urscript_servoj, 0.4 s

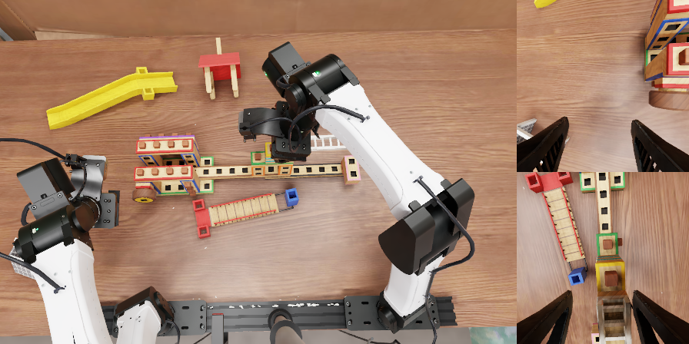R joints 32 113 111 -83 -11 -55, 326 -16 190, 1 22 -98, 100 -4 0, 53. L joints 27 59 48 -51 1 29, 229 361 158, 43 19 -88, 0 -98 -21, 59. Camera 27 32 872, 34 0 -94, -2 -100 -1
servoj([0.5503, 1.9730, 1.9438, -1.4524, -0.1915, -0.9600]) # right
rq_move(105) # right
servoj([0.4658, 1.0328, 0.8362, -0.8839, 0.0193, 0.5093]) # left
rq_move(87) # left

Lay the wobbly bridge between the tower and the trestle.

servoj([0.6850, 1.6714, 1.6273, -1.2985, 0.0230, -0.1880]) # right
rq_move(104) # right
servoj([0.1566, 0.8571, 0.7170, -1.1723, 0.0424, 0.8776]) # left
rq_move(111) # left
